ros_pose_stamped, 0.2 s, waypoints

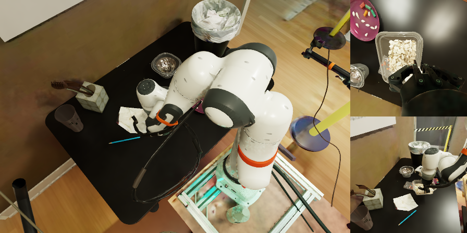R 423 101 132, 3 -12 -99, -43 89 -12, 16. Camera -17 362 1152, 35 -30 -89, -64 -77 0
pose: {position: {x: 0.4235, y: 0.1008, z: 0.1316}, orientation: {x: -0.222, y: 0.973, z: -0.061, w: 0.001}}
gripper: {position: 0.0159}

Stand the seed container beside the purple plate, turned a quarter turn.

pose: {position: {x: 0.4144, y: 0.0517, z: 0.1284}, orientation: {x: -0.046, y: 0.996, z: -0.074, w: 0.002}}
gripper: {position: 0.0000}
